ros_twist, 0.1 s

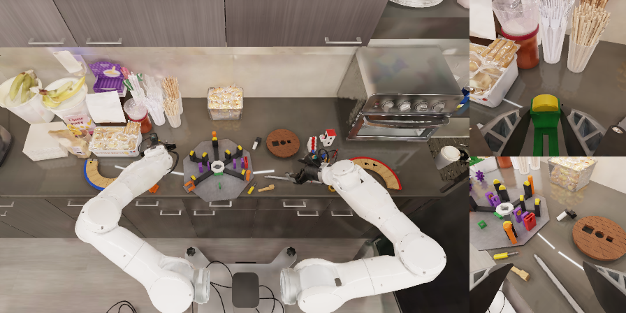R 471 -208 184, 52 54 -67, 71 -71 -2, 78. L 608 380 144, 72 25 -65, 32 -95 -1, 28. Camera -111 26 1234, 51 1 -86, 1 -100 -1

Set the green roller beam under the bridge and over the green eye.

right_twist: {linear: {x: -0.004, y: 0.068, z: -0.037}, angular: {x: 0.10, y: -0.21, z: 0.51}}
right_gripper: {position: 0.078}
left_twist: {linear: {x: -0.038, y: -0.100, z: 0.110}, angular: {x: -0.03, y: 0.25, z: -0.10}}
left_gripper: {position: 0.000}
